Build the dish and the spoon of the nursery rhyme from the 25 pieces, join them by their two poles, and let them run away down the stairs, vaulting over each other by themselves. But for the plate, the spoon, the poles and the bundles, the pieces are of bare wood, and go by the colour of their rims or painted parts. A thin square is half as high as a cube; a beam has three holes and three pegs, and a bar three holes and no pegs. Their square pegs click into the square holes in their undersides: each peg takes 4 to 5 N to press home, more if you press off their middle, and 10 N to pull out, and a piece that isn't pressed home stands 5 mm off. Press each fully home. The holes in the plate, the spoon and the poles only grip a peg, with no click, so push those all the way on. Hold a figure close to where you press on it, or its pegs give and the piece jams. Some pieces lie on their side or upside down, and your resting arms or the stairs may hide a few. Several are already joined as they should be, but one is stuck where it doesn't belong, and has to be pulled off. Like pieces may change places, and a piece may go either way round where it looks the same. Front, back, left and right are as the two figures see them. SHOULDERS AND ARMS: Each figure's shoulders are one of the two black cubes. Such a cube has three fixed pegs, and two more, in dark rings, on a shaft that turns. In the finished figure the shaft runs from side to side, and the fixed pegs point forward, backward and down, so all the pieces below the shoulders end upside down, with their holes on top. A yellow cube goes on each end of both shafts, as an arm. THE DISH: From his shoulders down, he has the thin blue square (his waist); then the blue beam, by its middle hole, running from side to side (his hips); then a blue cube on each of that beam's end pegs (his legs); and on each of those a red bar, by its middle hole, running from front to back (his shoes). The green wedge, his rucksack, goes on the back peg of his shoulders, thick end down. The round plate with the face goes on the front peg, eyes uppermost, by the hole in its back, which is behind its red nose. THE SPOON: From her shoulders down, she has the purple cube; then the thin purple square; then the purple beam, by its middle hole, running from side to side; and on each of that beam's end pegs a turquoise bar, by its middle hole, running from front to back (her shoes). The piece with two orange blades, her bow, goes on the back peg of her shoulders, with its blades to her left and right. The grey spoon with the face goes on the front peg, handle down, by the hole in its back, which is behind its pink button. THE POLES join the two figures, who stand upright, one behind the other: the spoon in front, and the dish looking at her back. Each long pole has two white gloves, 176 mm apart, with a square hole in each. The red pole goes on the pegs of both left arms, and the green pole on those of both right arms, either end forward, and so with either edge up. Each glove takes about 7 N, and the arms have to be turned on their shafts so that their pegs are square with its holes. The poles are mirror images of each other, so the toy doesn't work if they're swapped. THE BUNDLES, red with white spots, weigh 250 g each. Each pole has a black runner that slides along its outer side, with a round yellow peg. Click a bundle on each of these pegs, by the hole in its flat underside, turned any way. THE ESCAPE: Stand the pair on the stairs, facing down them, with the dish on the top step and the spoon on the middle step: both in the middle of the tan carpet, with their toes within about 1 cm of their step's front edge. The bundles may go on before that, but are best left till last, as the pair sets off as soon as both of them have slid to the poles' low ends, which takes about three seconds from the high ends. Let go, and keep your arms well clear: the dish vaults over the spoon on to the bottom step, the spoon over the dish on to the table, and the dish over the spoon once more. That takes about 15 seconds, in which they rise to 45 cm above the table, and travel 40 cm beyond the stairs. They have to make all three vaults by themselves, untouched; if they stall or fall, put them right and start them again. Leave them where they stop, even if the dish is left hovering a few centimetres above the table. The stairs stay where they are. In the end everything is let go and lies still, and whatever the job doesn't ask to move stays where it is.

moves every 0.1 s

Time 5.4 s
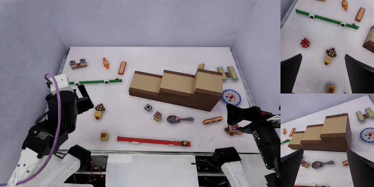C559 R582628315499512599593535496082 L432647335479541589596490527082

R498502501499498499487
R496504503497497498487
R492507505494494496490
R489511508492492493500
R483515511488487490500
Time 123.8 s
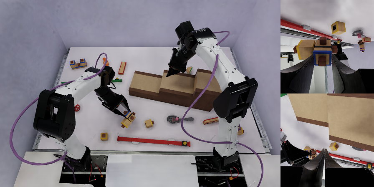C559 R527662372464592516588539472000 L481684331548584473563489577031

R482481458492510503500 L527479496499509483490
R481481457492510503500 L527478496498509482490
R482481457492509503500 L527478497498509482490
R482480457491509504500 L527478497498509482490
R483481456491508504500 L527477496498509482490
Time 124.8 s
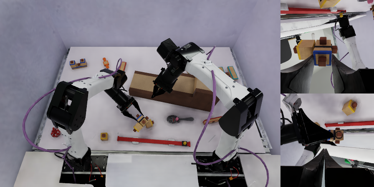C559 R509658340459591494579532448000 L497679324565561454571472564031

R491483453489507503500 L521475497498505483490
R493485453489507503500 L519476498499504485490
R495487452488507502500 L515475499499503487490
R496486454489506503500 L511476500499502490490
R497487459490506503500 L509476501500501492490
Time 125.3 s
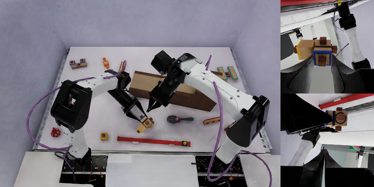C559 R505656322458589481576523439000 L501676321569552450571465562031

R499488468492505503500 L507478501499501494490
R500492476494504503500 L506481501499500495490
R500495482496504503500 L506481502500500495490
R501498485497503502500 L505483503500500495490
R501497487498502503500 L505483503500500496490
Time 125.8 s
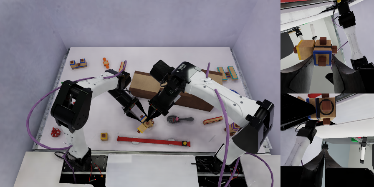C559 R504658312457586473573515433000 L501675321570551449570465562031

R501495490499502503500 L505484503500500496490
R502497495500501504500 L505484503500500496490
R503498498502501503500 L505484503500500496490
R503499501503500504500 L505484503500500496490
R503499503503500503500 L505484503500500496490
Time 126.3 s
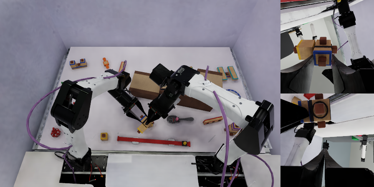C559 R504660311457585471572513432000 L501675321570551449570465562031

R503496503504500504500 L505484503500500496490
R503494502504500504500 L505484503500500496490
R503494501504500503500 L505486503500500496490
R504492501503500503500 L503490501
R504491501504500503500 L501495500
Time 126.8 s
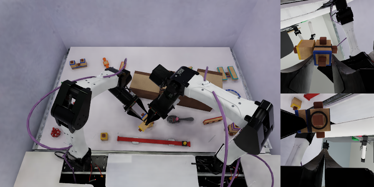C559 R503661311457585471572513432000 L503671322571548449569462562031

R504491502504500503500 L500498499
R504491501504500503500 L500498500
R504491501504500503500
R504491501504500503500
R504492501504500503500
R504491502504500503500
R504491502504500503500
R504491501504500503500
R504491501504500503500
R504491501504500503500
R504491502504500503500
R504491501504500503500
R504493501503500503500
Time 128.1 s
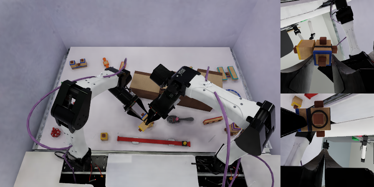C559 R504660310456585472572515432000 L503671322571548449569463562031

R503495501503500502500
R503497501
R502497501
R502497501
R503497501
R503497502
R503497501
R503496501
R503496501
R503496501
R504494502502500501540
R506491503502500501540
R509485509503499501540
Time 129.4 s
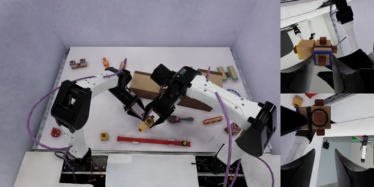C559 R504659311455585472572515432038 L503671322571548449569463562031

R512480515504499502533
R513478528509498503529
R513482538513496503519
R513489541514495502500
R514499545516494499500
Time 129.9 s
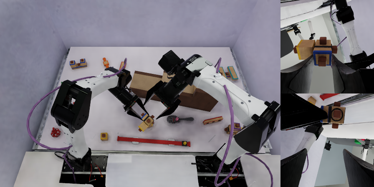C559 R507652322450585482570527434069 L503671322571548449569463562031

R515505547516494498500
R516506547517494497500
R517505548518493497500
R518505549520493497500
R517505549520493497500
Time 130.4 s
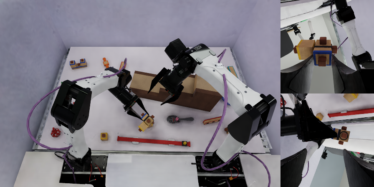C559 R513653338452587494574537443069 L503671322571548449569463562031

R518506550520493496500
R518506553521493496500
R518506554521492496500
R520506554521492496500
R521506555521492495500
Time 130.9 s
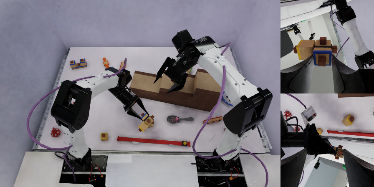C559 R520655353454589506578543455069 L503671322571548449569463562031

R521506554521492495500
R522506554521492494500
R523506555521491494500
R523506554521491493500
R524507555521491493500
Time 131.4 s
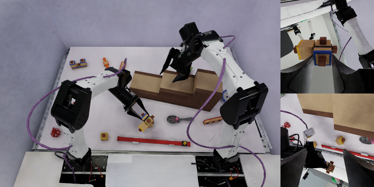C559 R528658369458589518583546469069 L503671322571548449569463562031

R524508555521490492500
R523507554521490492500
R524508555522489492500
R525509555522488492500
R523508551520488492500
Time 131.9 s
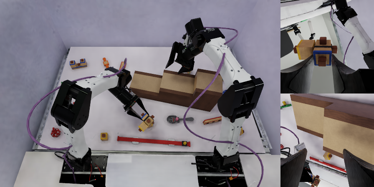C559 R536662383461588529589544486069 L503671322571548449569463562031

R524508553521488491500
R524510554521487491500
R522509548520488491500
R524510549520488490500
R526512550521487489500
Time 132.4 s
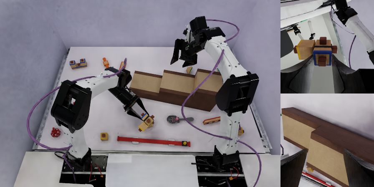C559 R544668396463586536592538505069 L503671322571548449569463562031

R523509546519488490500
R527513545520488489500
R530516544519488488500
R529514540519489489500
R534523532516490487500
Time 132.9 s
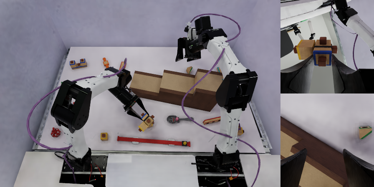C559 R552673407465582545594527523069 L503671322571548449569463562031

R538532525513492486500
R539533520512492485500
R540527514513494486500
R538519511514495487500
R535511507514497488500
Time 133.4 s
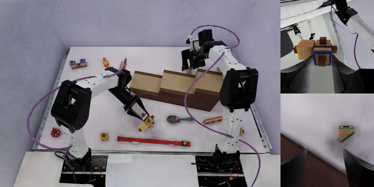C559 R564692405472586542594515531069 L503671322571548449569463562031

R527495511515497490500
R521487516515498492500
R518486517514499493500
R517492513512499494500
R517496510510500494500
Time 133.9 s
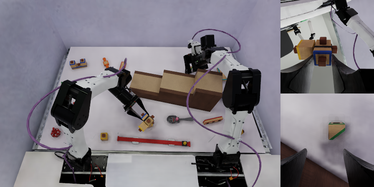C559 R569696404476586546594508534069 L503671322571548449569463562031

R516495509509500494500
R513488512510501495500
R510487514509500496500
R509487515509501497500
R508489516509501497500
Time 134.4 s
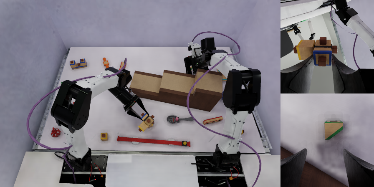C559 R571699404477585547594506535069 L503671322571548449569463562031

R507491516508501497500
R508491515507501497500
R508492513506501497500
R508493512506501497500
R508492512506501497500
R508492512506501497500
R508493512506501497500
R508493512506501497500
R508493512506501497500
R508493511506501497500
R508493511506501497500
